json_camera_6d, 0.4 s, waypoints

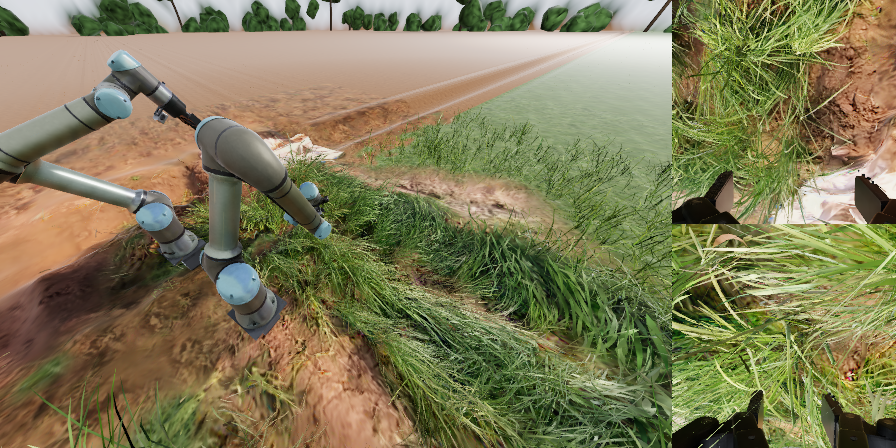R -103 -114 1135, 5 8 100, -97 25 2, 46. L -616 -430 921, 29 33 90, -83 -38 40, 87. Camera 969, 0 -70 -71
{"right": {"position": [-0.103, -0.114, 1.135], "rotation": [0.246, 0.965, -0.092, -0.968, 0.249, 0.023], "gripper": 0.046}, "left": {"position": [-0.616, -0.430, 0.921], "rotation": [-0.470, 0.867, -0.165, -0.834, -0.376, 0.403], "gripper": 0.087}}

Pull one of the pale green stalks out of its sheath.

{"right": {"position": [-0.101, -0.110, 1.175], "rotation": [0.246, 0.966, -0.083, -0.968, 0.248, 0.026], "gripper": 0.030}, "left": {"position": [-0.616, -0.430, 0.921], "rotation": [-0.470, 0.867, -0.165, -0.834, -0.376, 0.403], "gripper": 0.087}}
